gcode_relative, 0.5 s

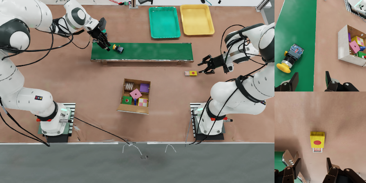R 311 -490 86, 1 66 -75, -100 -2 -2, 56. L 435 169 167, -33 -55 -76, -91 -3 41, 58. Camera -224 -12 1124, 33 -2 -95, -1 -100 1

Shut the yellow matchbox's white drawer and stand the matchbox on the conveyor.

T1 G91 G1 X-1.7 Y-4.2 Z-3.8 A0.3 B0.5 C-0.5 S55.6
T2 G91 G1 X24.6 Y0.5 Z-6.2 A-6.0 B-10.3 C-9.9 S58.4
